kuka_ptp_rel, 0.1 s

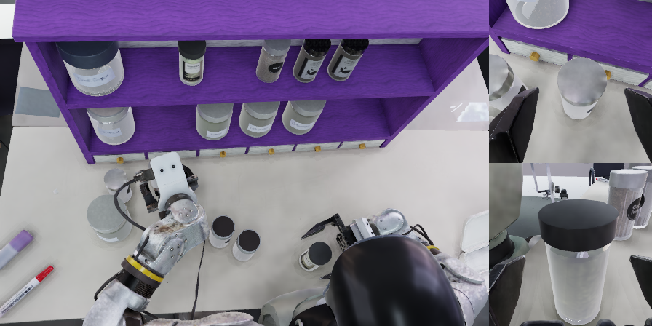R joints -20 -51 54 21 51 -44 81, 146 -70 44, -28 95 -15, 96 28 -1, 80. L joints -19 60 -16 -30 -96 30 69, 321 220 104, 78 24 -58, 30 -96 0, 66. Camera 13 201 859, 38 -17 -91, -12 -98 13

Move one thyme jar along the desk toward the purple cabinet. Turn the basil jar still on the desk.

R: PTP_REL {A1 1.68, A2 -0.73, A3 -0.31, A4 -1.14, A5 -0.66, A6 -0.64, A7 -2.63}
R: GRIP(80.8)
L: PTP_REL {A1 -0.32, A2 -0.74, A3 -0.73, A4 1.58, A5 1.46, A6 -0.12, A7 -1.32}
L: GRIP(64.4)
